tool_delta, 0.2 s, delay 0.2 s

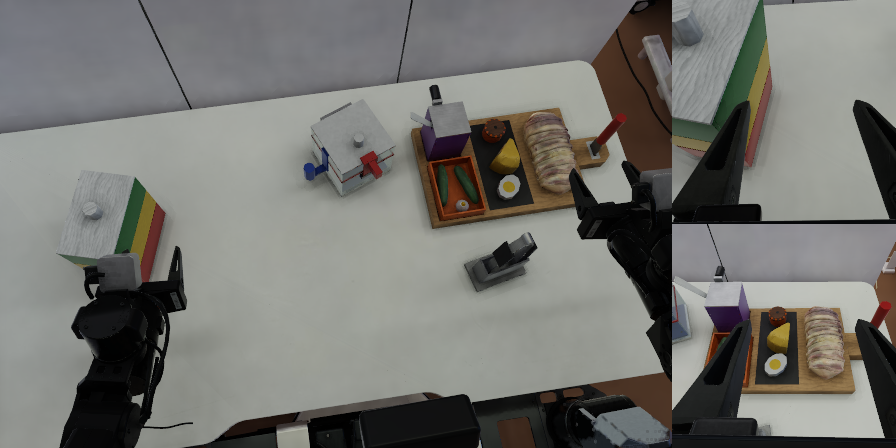R 346 656 295, -14 28 95, 99 1 14, 69. L -262 753 211, -7 42 91, 100 1 8, 69. Camera 922, 0 95 33, 100 0 0

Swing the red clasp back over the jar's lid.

R483500504500493500501 L542475472506509497501
